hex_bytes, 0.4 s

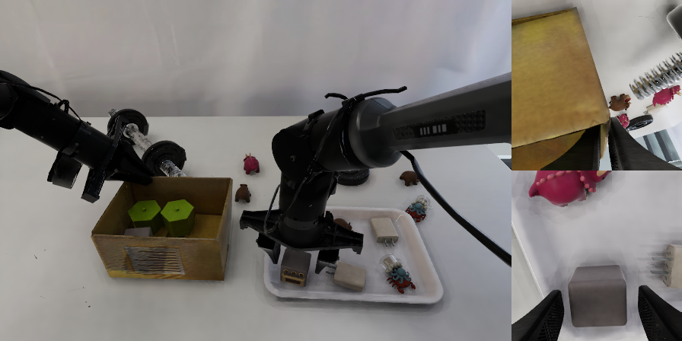R 58 411 328, 3 99 14, 96 1 -28, 57. L -199 362 467, 66 73 17, 6 -27 96, 6. Camera 457, -1 60 80, 100 1 0

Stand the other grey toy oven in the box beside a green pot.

8038057FE7ED81B8098BF800800800800800800FD0
